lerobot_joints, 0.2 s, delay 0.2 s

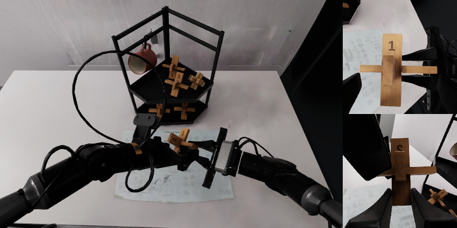R joints 20 74 -27 -67 -55 32, 237 -44 216, 40 90 -18, 90 -35 25, 24. L joints -47 72 -50 -37 24 -8, 220 -10 243, 39 -71 -59, -42 -70 57, 99. Camera 10 2 715, 57 2 -82, 2 -100 -1
{"right_j1.pos": 20.1, "right_j2.pos": 74.4, "right_j3.pos": -27.2, "right_j4.pos": -66.5, "right_j5.pos": -54.8, "right_j6.pos": 32.0, "right_grip.pos": 24, "left_j1.pos": -46.6, "left_j2.pos": 72.1, "left_j3.pos": -50.4, "left_j4.pos": -37.4, "left_j5.pos": 24.3, "left_j6.pos": -8.2, "left_grip.pos": 99}

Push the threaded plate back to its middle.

{"right_j1.pos": 20.3, "right_j2.pos": 74.5, "right_j3.pos": -26.8, "right_j4.pos": -66.4, "right_j5.pos": -54.9, "right_j6.pos": 31.7, "right_grip.pos": 12, "left_j1.pos": -39.7, "left_j2.pos": 78.9, "left_j3.pos": -59.3, "left_j4.pos": -41.4, "left_j5.pos": 37.7, "left_j6.pos": -1.1, "left_grip.pos": 100}
